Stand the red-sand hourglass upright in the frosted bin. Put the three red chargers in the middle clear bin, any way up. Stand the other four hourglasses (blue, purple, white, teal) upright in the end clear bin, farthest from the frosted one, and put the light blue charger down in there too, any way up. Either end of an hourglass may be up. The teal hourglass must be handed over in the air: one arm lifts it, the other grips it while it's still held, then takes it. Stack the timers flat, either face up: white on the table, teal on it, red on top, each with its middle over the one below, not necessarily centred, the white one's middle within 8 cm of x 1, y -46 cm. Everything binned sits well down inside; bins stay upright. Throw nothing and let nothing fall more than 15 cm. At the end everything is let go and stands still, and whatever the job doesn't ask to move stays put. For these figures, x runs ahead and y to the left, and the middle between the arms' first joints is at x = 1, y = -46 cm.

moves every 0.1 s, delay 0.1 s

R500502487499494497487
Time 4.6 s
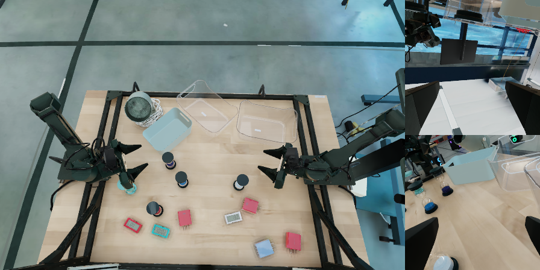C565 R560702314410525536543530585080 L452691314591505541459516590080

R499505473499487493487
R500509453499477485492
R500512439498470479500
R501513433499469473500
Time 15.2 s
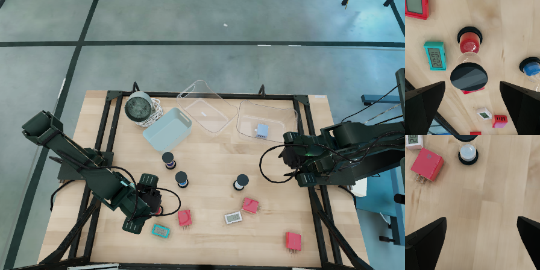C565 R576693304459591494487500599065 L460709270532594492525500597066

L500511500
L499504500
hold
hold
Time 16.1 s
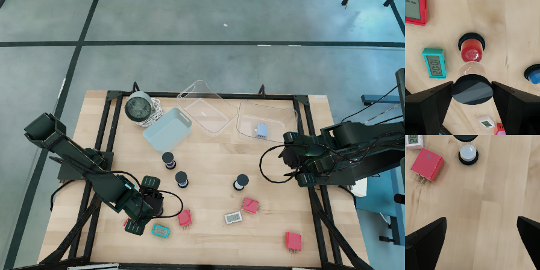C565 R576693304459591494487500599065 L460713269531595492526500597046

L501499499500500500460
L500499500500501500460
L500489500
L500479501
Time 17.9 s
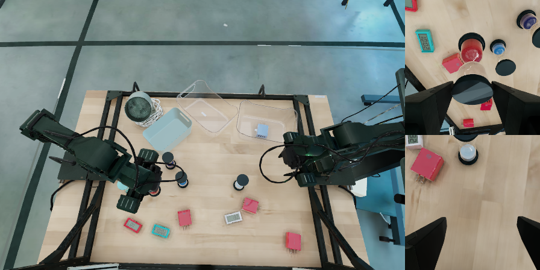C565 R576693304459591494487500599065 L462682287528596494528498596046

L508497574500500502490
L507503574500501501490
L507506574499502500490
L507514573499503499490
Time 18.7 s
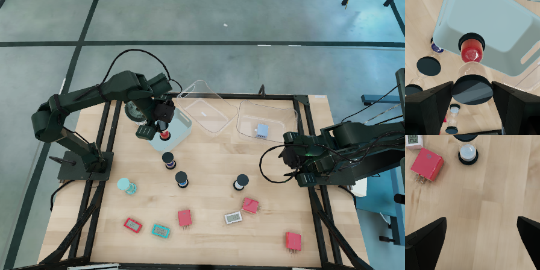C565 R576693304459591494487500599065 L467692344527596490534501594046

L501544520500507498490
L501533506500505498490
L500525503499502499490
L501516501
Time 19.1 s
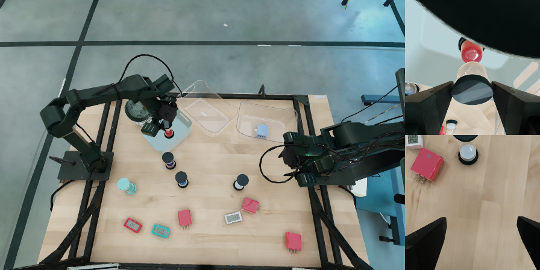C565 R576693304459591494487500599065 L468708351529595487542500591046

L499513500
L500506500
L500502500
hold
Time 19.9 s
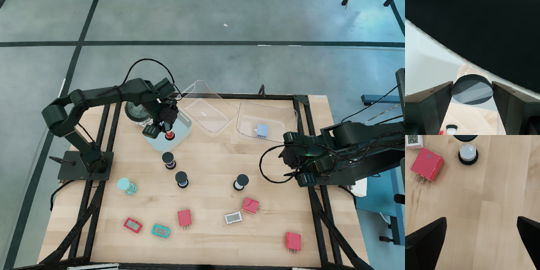C565 R576693304459591494487500599065 L468712351528595486542501591054

hold
hold
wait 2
L500488499
L500475499
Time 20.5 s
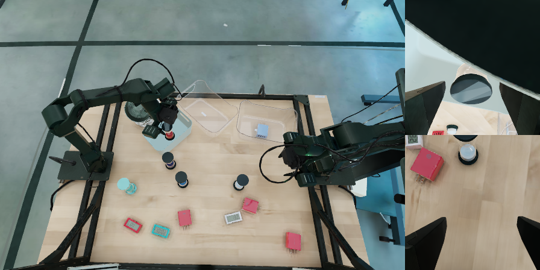C565 R576693304459591494487500599065 L468711351529595486542500591066

L491471487500497501500
L482474474500496502500
L473484455500495503500
L465493444500494504500
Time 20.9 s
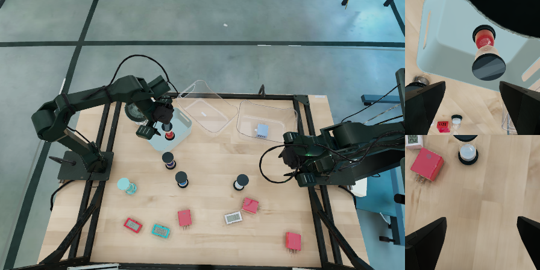C565 R576693304459591494487500599065 L463701344528595487540501592066

L461501439500495504500
L460501439501496503500
L461502439501501502500
L460502439501504501500
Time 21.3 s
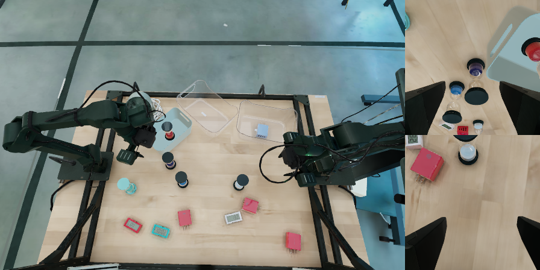C565 R576693304459591494487500599065 L448699320524596490535501594066

L463505443500510500500
L466506447500515500500
L475509463500513500500
L484509475500510499500
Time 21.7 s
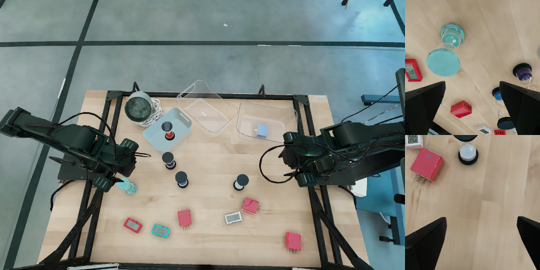C565 R576693304459591494487500599065 L434701298523597487548501588066

L493506490501504500500
L497502497
hold
hold
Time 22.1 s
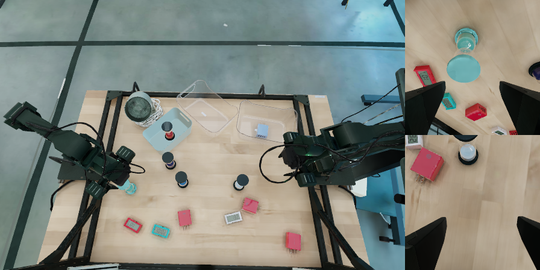C565 R576693304459591494487500599065 L431703294522597486553500585066

hold
L498512495499501499500
L495524489499503499500
L496526492
L499520497
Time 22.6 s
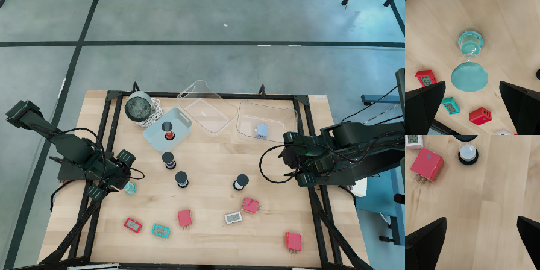C565 R576693304459591494487500599065 L430709291522596485555500583066

L500511501
L500503501
hold
hold
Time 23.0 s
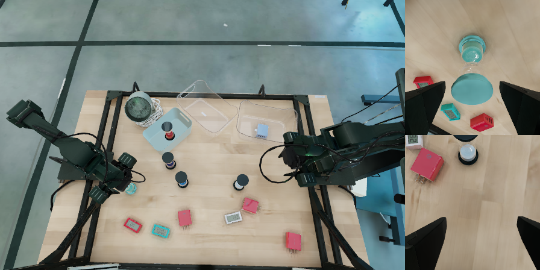C565 R576693304459591494487500599065 L430712291523596485555500583066

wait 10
L500501499500500500460
L501500499500500500460
L500501500500500500460
L499500501500500500460
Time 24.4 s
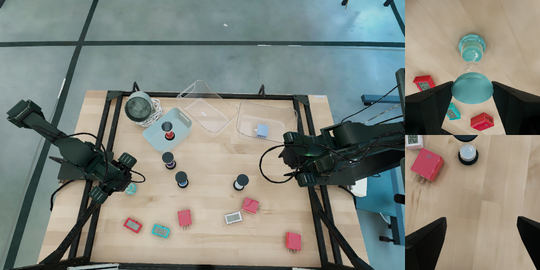C565 R576693304459591494487500599065 L430712291523596485555500583046

L500500501500500500460
L500500500500500500460
L504487503499497498490
L509473505497494496490
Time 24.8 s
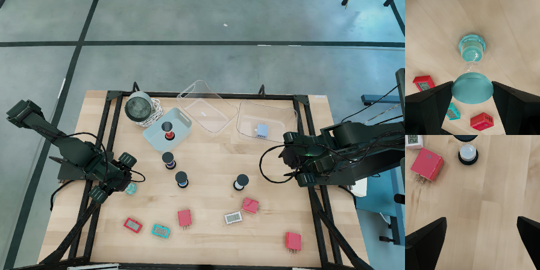C565 R576693304459591494487500599065 L430712291523596485555500583046

L523466512494487490490
L533467517491482485490
L523480512494488490490
L507494504498496497490
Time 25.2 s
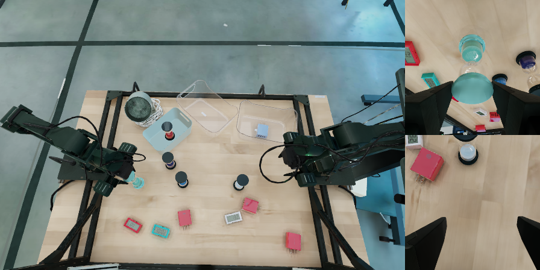C565 R576693304459591494487500599065 L439700296539590483539500592046

hold
hold
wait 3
R487492505499503509509 L512491506497495493490
R474485510498507516509 L525481513494490484490
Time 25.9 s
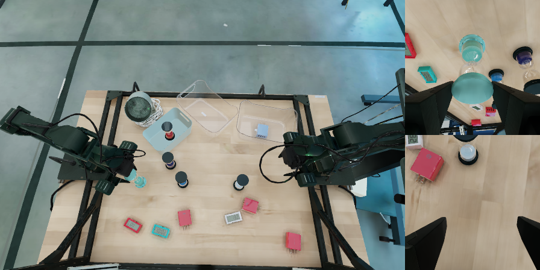C565 R576693304458590494487500599066 L440699297542589483537501593046

R461477515497508529505 L539472520491486473490
R456473516497508537500 L546468523490485465490
R458473515497506540500 L548468523491487462490
R461473514499505541500 L546470521492490461490
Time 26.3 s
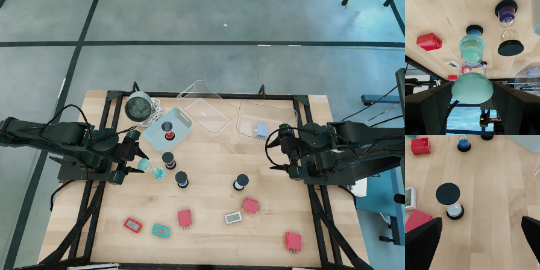C565 R561684310425566498498501600073 L456689304575564484520501598046

R465476513500504538500 L542475519494493465490
R469478512501503534500 L539479516496494469490
R473481510501502530500 L536482513498496473490
R475484508501501527500 L533485513499497476490
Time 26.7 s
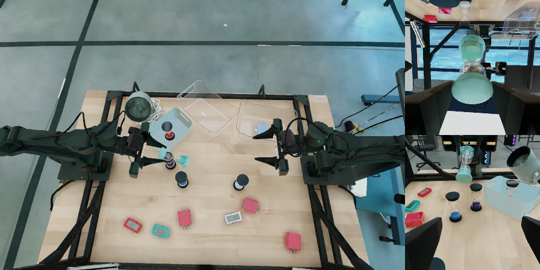C565 R547675316402521503503501600073 L474680311597522489511502599046

R476486508501501523500 L533484513499497478490
R476487507501501521500 L534484511499497479490
R476489506501501518500 L539481514499497479490
R476491505502500517500 L544479515500497479490
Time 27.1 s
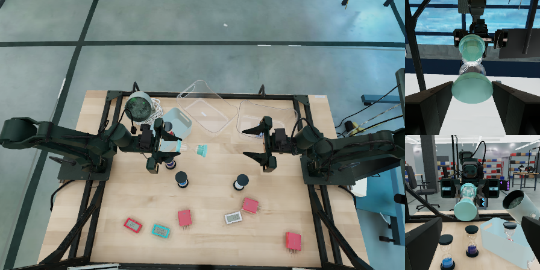C565 R536670319401489504504500600073 L488674316599492493507501600046

R479494503501500512500 L536481512501497484490
R482496502501500507500 L526487508500498490490
R490497500500500503500 L512494505500499495490
R496499500 L504497501
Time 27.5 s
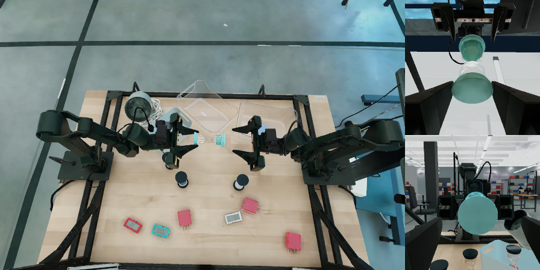C565 R528668320403475504504499600073 L501668320596473496504500600046

hold
hold
hold
hold
R500498499
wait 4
R487495500
R475493500
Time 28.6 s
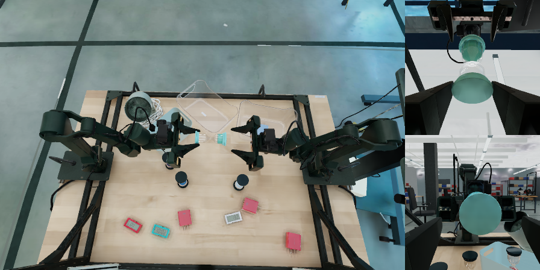C565 R527668320403475504504499600073 L502668320596472496504499600046

R474495500
R481498501
R490499501
R497500501
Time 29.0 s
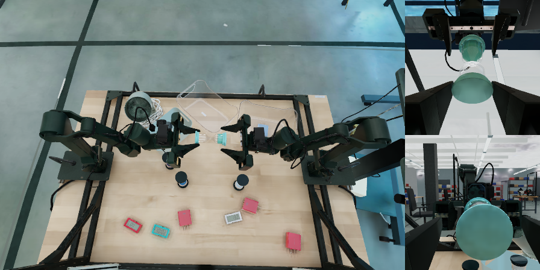C565 R519666320403475504504499600073 L502668320596472496504500600046

hold
hold
hold
hold
hold
hold
hold
hold
L500498501
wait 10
R500500500500500501460
R500500499500499501460
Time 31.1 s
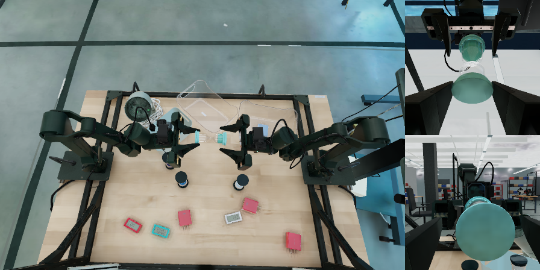C565 R518667320403475504504499600067 L502668321596472496504500600046

R500501500500500500460
R500501499500500499460
R500500499500500500460
R500501501500500500460
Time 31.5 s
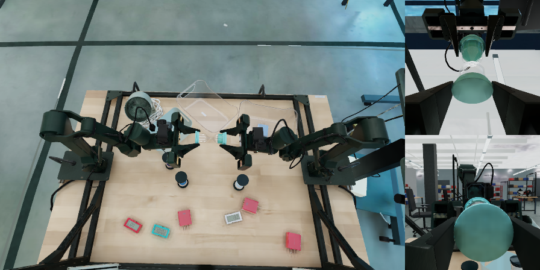C565 R518666320403474504504499600046 L502668320596472496504500600046

hold
hold
hold
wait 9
L500500500500500500525
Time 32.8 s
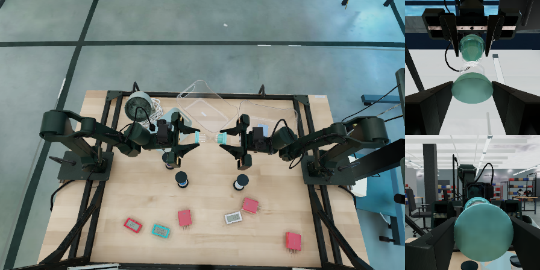C565 R518667320403474504504499600046 L502668320596472496504499600046

L500501498500500501525
L500500499500500500522
L500500500500500500505
hold
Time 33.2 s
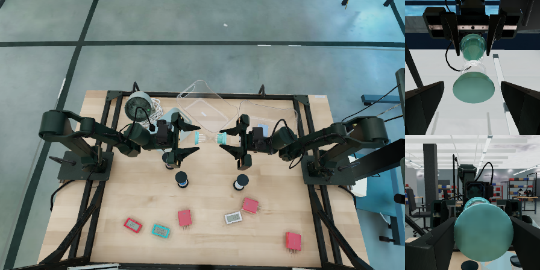C565 R518667320403474504504499600046 L502667320596472496504500600069

L500502500
hold
R517501500501501497490 L484502500
R534500501503501494490 L467503501500499502500
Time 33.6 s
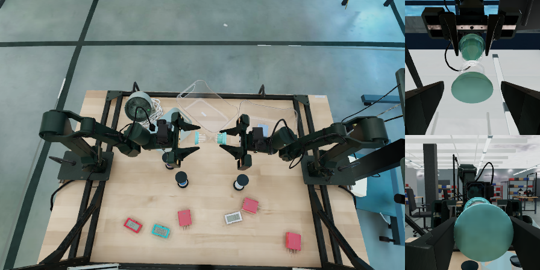C565 R519667320403475504504499600046 L501668320596472496504500600069

R543503504506503488490 L462506498499499510500
R545505507509504484490 L466509496499500517500
R542509510510504480490 L470514492499501521500
R539507511510504480490 L473514491500501521500
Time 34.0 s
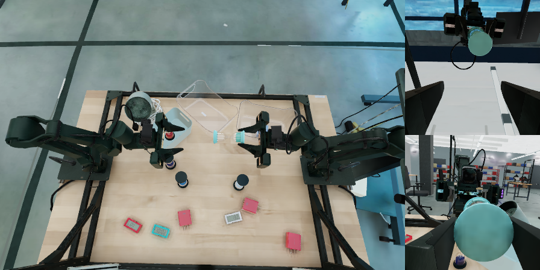C565 R536668322401492506507489599046 L487670319599487497503502600069

R537507512510504477490 L475515489500502523500
R537507513511503475490 L476514489500502524500
R540508515511502471490 L474516486501503528500
R542509516511501468490 L472518485502503531500
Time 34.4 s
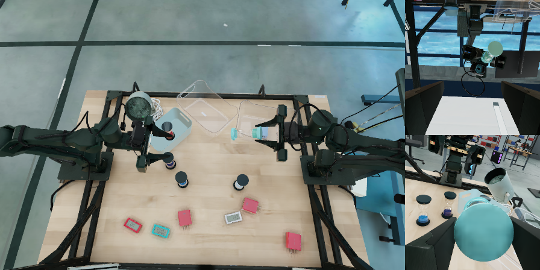C565 R551670327404524512505473596046 L477675315598520494506503600069

R545513519509499462490 L468522483503505536500
R548515522507499459490 L464524481504506539500
R549525525500498458490 L461526479506508540500
R549534528495498458490 L458529478508511540500
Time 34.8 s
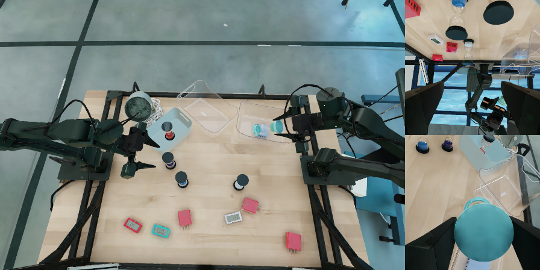C565 R570675335427566516487464592046 L463684308575565489512502599069

R543548527489497464490 L461525480508512532500
R537557525485498469490 L465522482507512524500
R522555517486498480490 L481511490504506511500
R511549511490496487490 L494504497501502503500
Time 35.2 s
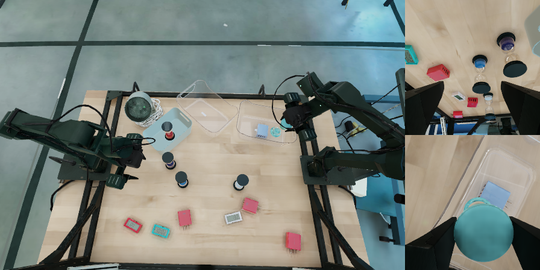C565 R585695346466594500472490596046 L448692300542590488527500596069

R504536505494496493490
R502526502497497496490
R500516501
R500512500
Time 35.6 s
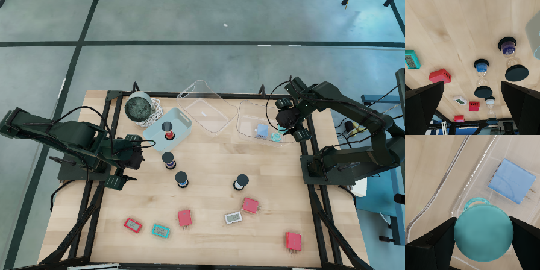C565 R587709348476597491468500595046 L448693300541591489527500596069

R500506500
R500502500
hold
hold
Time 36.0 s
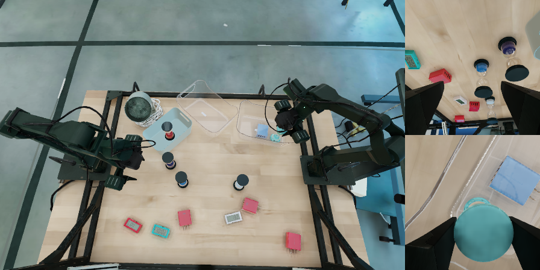C565 R587711348476597491468501595046 L447693300541591489527500596069

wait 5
R499500500500500500521
R500501500500500500521
R500501500500500500518
hold
